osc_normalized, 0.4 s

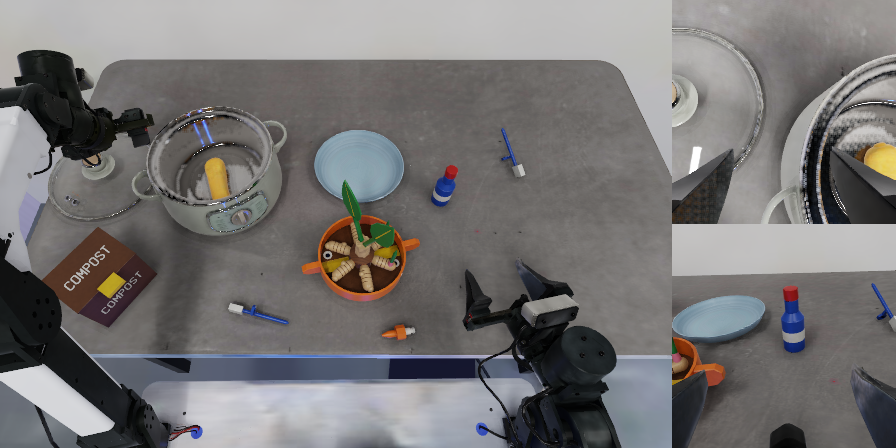R 233 -256 130, 95 23 -21, 21 -97 -12, 88. L 475 376 181, 54 1 -84, 18 -98 10, 61. Camera -3 3 739, 47 0 -88, -2 -100 0

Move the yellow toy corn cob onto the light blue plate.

[0.000, 0.000, 0.000, 0.000, 0.000, 0.000, -1.00, -0.055, -0.340, -0.010, 0.010, 0.165, 0.041, -0.42]
